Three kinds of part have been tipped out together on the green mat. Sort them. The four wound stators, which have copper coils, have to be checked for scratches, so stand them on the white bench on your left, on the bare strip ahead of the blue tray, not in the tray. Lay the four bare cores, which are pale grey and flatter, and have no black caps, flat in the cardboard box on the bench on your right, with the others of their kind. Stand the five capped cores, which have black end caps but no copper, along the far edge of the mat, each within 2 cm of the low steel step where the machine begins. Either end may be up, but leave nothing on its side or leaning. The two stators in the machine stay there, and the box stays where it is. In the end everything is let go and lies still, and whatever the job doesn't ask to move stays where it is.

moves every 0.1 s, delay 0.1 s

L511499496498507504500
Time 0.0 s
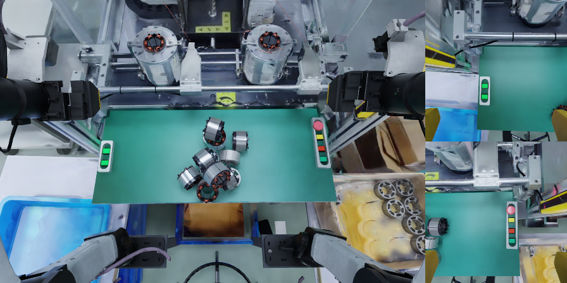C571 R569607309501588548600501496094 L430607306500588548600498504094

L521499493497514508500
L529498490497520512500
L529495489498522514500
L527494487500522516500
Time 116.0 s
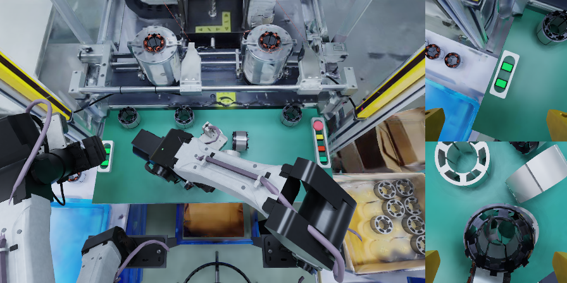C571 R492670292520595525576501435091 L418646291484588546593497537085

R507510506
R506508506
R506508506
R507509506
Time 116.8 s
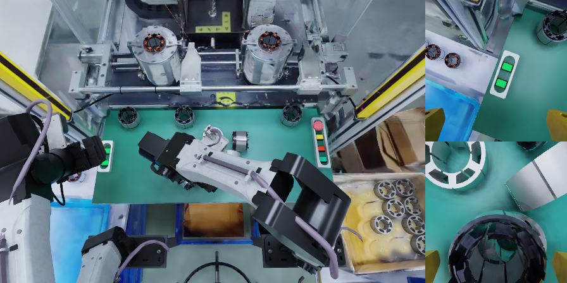C571 R493676293521595524576500435091 L418646291484588546593498537085

R504501504
R504500504
R504500504
R504500504
R504500504
R502500502
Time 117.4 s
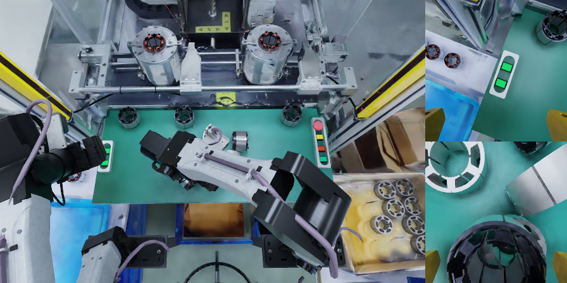C571 R494676294521595524576500435091 L418646291485588546593497536085

hold
hold
hold
R500500500500500499460
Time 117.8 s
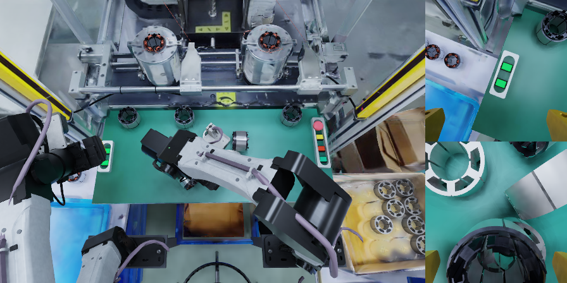C571 R494677294521595524576499435091 L418646291485588546593497536085

R500500500500500499460
R500500500500500500460
R499499501501500500460
R499499501501500500460
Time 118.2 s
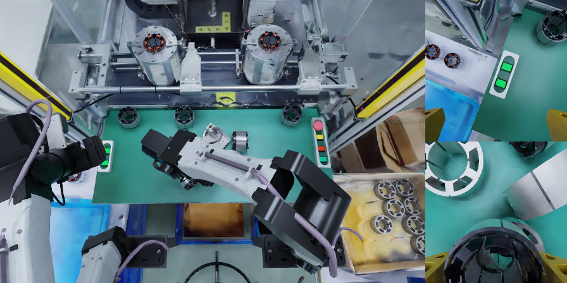C571 R494677294522595524576499435060 L418646291485588546593497536085

R499499501501500500460
R495486503502500502490
R492473505503500504490
R492459506503500504490
R490447507504500506490
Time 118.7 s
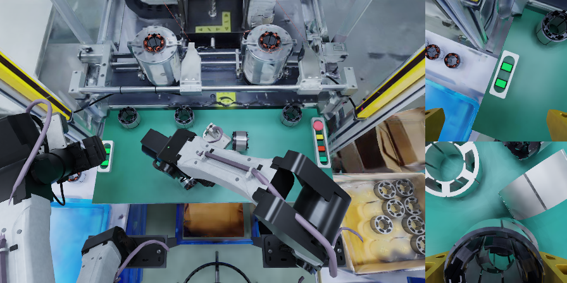C571 R495675293524595522576496435060 L418646291485588546593497536085

R499446503505500507490
R509448498506500508490
R521455494506500508490
R530464491505500506490
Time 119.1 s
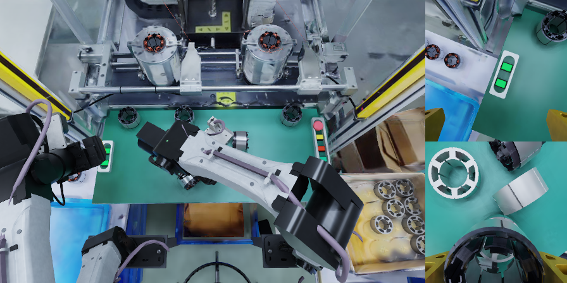C571 R497662292522595524576499435060 L418646291485588546593497536085

R540477489503500502490
R542486488
R542491490502499501490
R541493491502499501490
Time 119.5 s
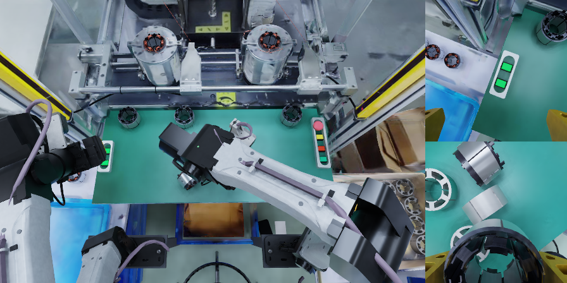C571 R510660288523595523575498434060 L418646291485588546593497536085

R539496493502499502490
R538500494503499502490
R538503494503498503490
R537506494503498503490
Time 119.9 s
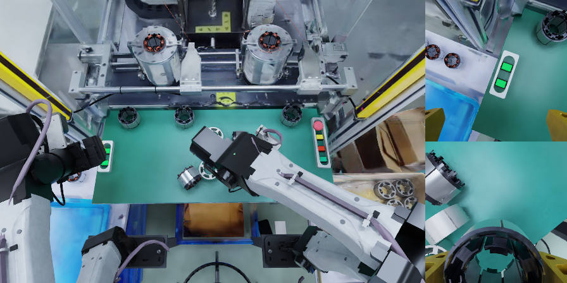C571 R525662285524595521574496433060 L418646291485588546593497536085

R537507494503497502490
R535509494502497502490
R534513494502497502490
R530515495502497502490
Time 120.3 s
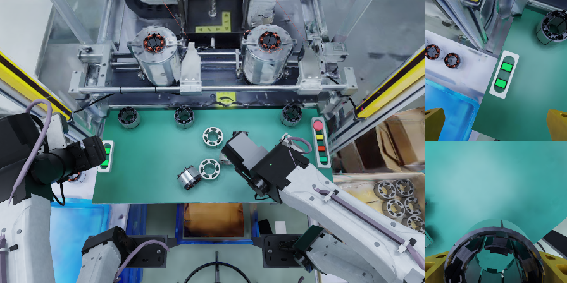C571 R537667283523595522574497432060 L418646291485588546593497536085

R519509496502496502490
R507512498501496502490
R500514501502496503490
R499517500501498502490
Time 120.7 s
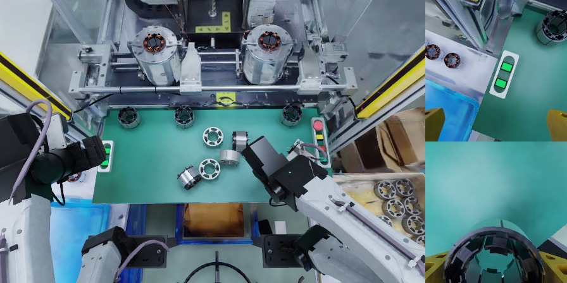C571 R544673282522595523575498434060 L418646291485588546593497536085

R500513499
R499509500
R498506501
R498507501
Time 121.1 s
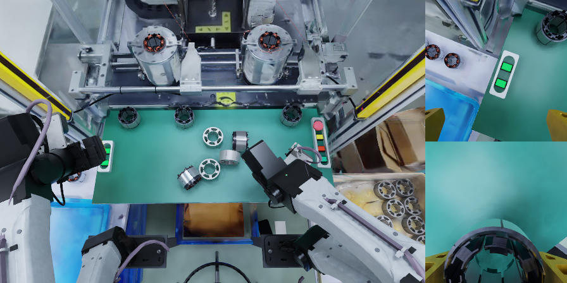C571 R544677281523595523576497435060 L418646291485588546593497536085

R498507501
R499507500
R499507500
R499507501
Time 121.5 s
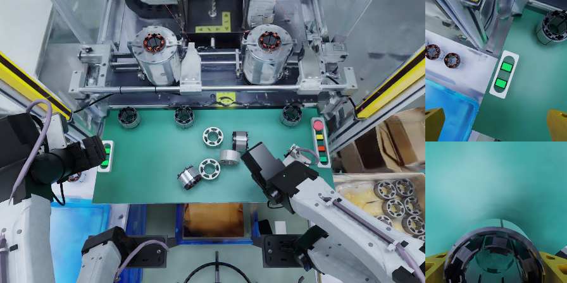C571 R544680281523595523576497435060 L418646291485588546593497536085

R498507501
R498504501
R498501501
R498500501502500503490
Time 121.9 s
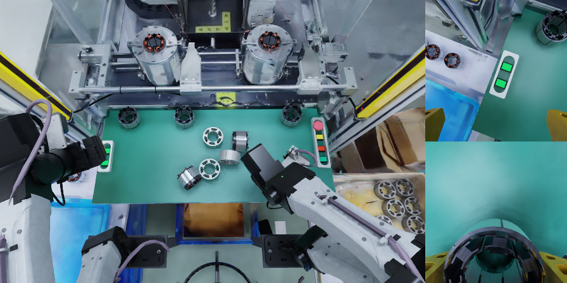C571 R544682281523595522576497435060 L418646291485588546593497536085

R498499501502500503490
R498499501
R497497502502500502490
R497497502
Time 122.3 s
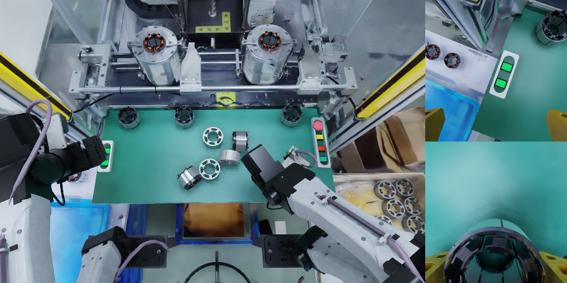C571 R544683281523595522576497435060 L418646291485588546593497536085

R498497502
R498498502
hold
hold
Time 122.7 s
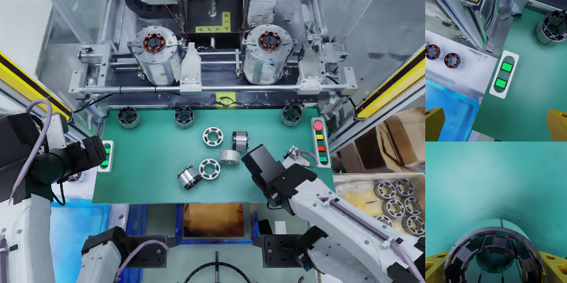C571 R544682282522595524576499435060 L418646291485588546593497536085

hold
R500500500500500500526
R500500500500500500526
R500500500500500500522
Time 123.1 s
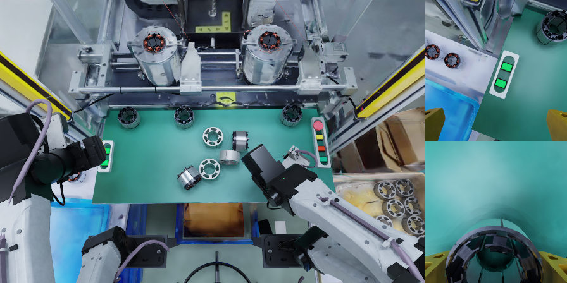C571 R544682282521595524576500435085 L418646291485588546593497536085

hold
hold
hold
R495488501501500502500
R491475504503500503500
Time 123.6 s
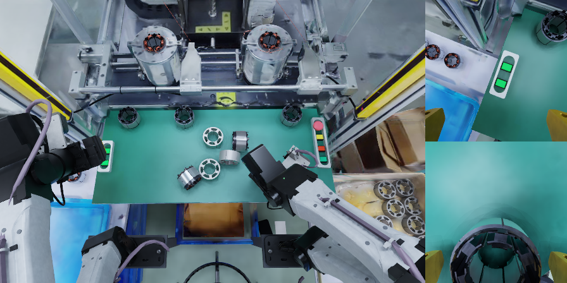C571 R544682282521595524576500435085 L418646291485588546593497536085

R487461503505500504500
R483453504506500504500
R476459503510497502500
R470466504516494501500
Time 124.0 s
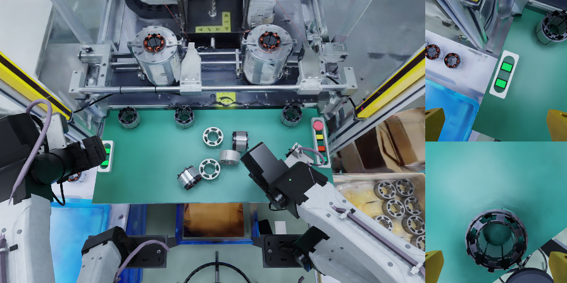C571 R541671280520594526577501436085 L418646291485588546593497536085

R468477503520492499500
R469482503522492497500
R472486505523493496500
R473489506524493495500
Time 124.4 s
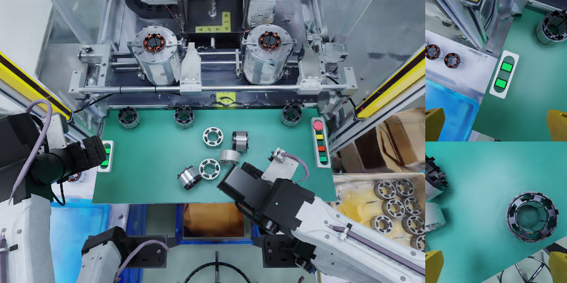C571 R529665280515587547586512451085 L418646291485588546593497536085

R476492506524492494500
R478493505524491494500
R480495504524490493500
R480495503524489493500
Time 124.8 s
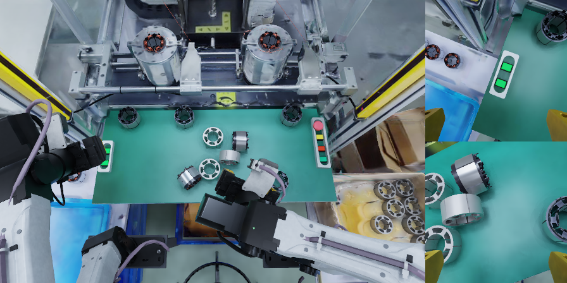C571 R518663281509573567592519467085 L418646291485588546593497536085

R481496504523489493500
R484496505521490494500
R488497504518492493500
R495500506513494492500
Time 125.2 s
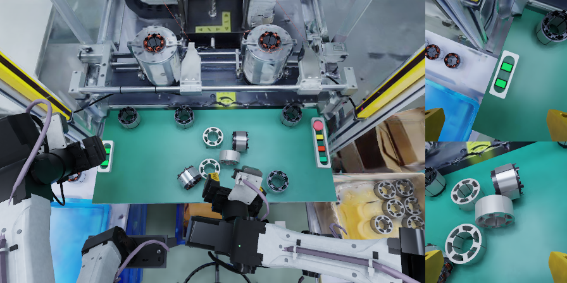C571 R511663282502560580595524480085 L418646291485588546593497536085

R499503507509496492500
R503505507506497493500
R504507507504498493500
R505508507503499492500
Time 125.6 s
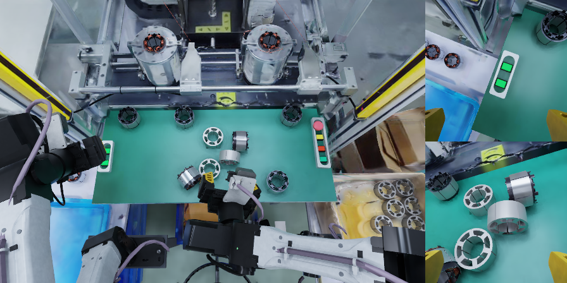C571 R508663283498553585596525486085 L418646291485588546593497536085

R505509508502499492500
R505508507502499493500
R506506505501499493500
R507505503501500494500
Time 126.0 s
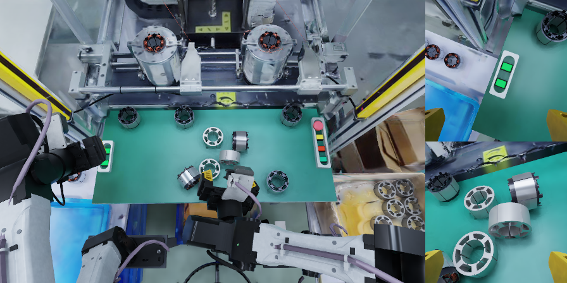C571 R508665285498551586596524488085 L418646291485588546593497536085

R506504502501500495500
R505504501501500496500
R505503501501501496500
R505503501501501496500
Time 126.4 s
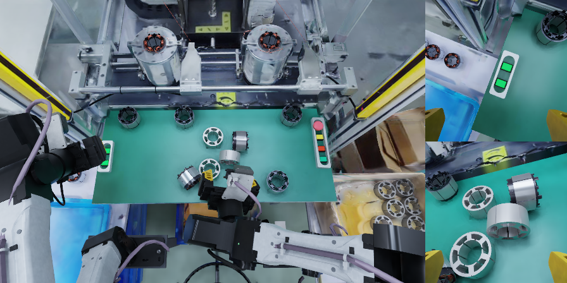C571 R508665285498551586597522489085 L418646291485588546593497536085

R504502501501501497500
R503501501
R503501501
R502501500
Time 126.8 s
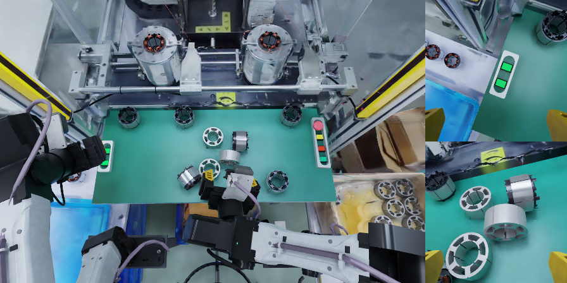C571 R509666286500550586597520488085 L418646291485588546593497536085

hold
hold
hold
hold
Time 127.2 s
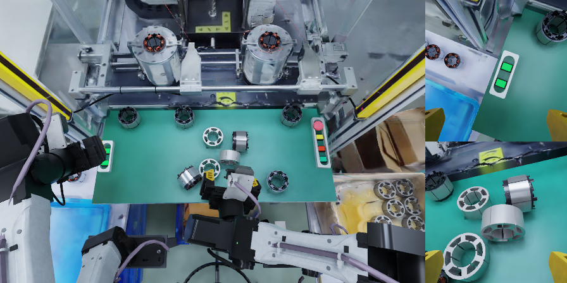C571 R509666286501550586597519488085 L418646291485588546593497536085

R501507507500500500507
R502512513500500500507
R504512512
R503512509498497495500
R500512508497497497500
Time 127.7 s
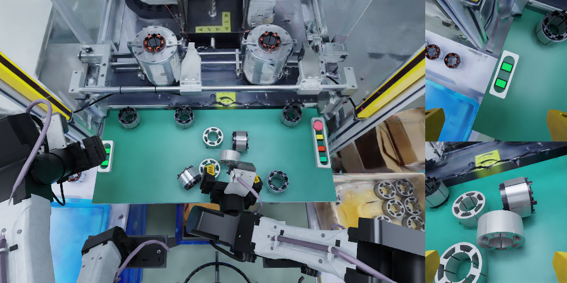C571 R511669290502548588597522486092 L418646291485588546593497536085

R500513507497497497500
R499512505497497497500
R498510504497496497500
R497509505498497498500
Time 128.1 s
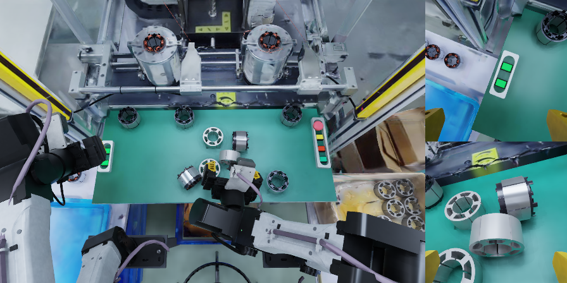C571 R511671293502549587597520486092 L418646291485588546593497536085

R497509505498497499500
R498510505497497499500
R498507503497497499500
R497505500497497499500
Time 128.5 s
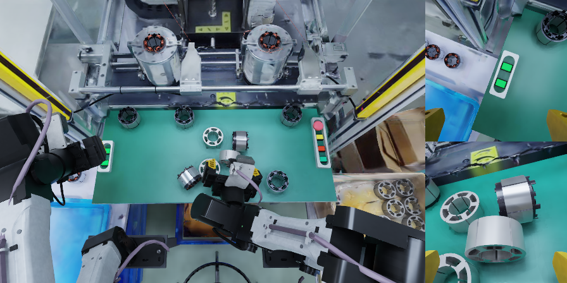C571 R512674295503549587597519486092 L418646291485588546593497536085

R495503499498497500500
R495503499498498501500
R496503499
R496502499
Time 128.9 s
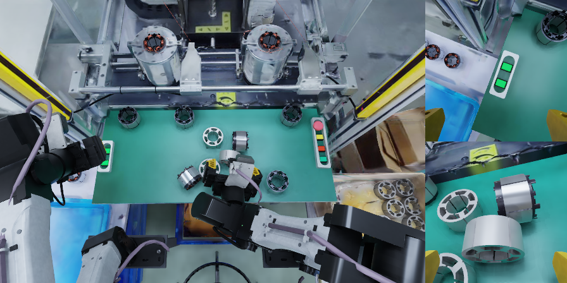C571 R512674295503549587597518487092 L418646291485588546593497536085

R496501499
R497501500
R498500500
hold
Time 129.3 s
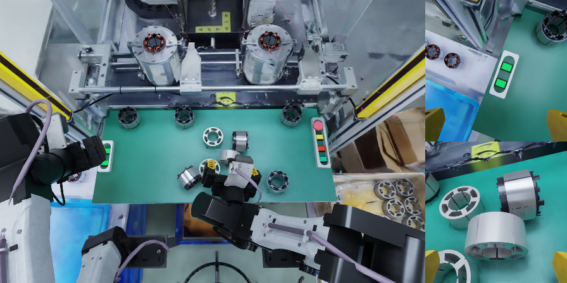C571 R511675295501551586597519488092 L418646291485588546593497536085

hold
hold
R500503505
R499507509
R501509507
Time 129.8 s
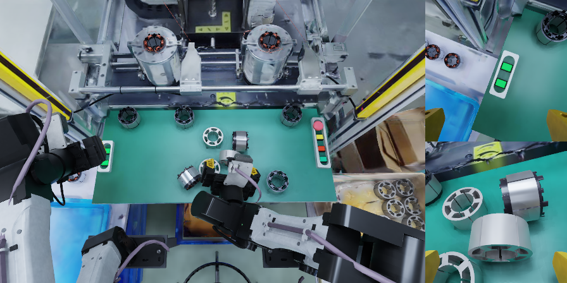C571 R510675296500550587597522487092 L418646291485588546593497536085

R503511505499499496500
R503509505499499497500
R503509506
R503507504
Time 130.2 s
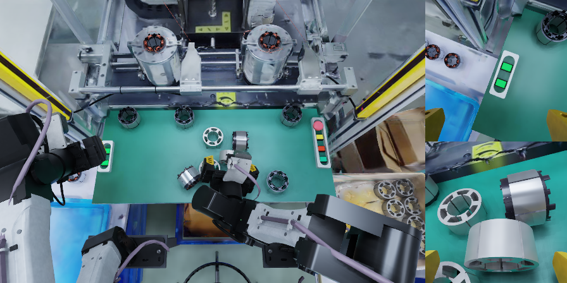C571 R510677298500550587597521487092 L418646291485588546593497536085

R502508503
R501508504
R502509505
R503507503
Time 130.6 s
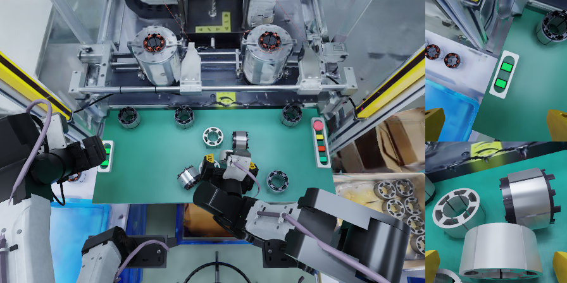C571 R510679300501550587597521488092 L418646291485588546593497536085

R502505500
R501503499
R501502499
R501502499
